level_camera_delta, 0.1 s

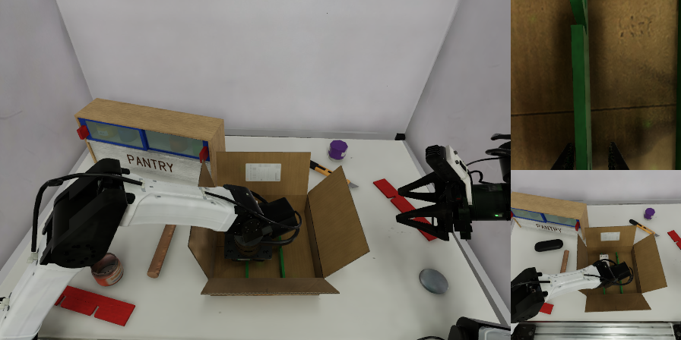R 268 406 365, -85 42 32, -36 -1 -93, 63. L -4 654 432, 0 92 38, 100 0 0, 29. Camera 678, 1 67 74, 100 -2 0

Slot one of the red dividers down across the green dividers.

R500500500500500500501 L497486513507497500501
